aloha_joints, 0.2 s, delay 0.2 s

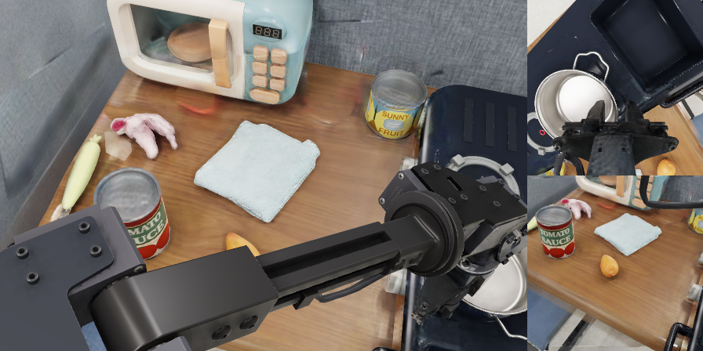R joints -39 7 19 1 58 -98, 249 -200 95, 11 -6 -99, -85 51 -12, 27. Camera -5 -120 576, 53 20 -82, 35 -94 0
[-0.678, 0.120, 0.334, 0.016, 1.018, -1.718, 0.50]

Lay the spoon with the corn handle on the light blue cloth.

[-0.665, 0.049, 0.297, 0.010, 1.128, -1.688, 0.52]
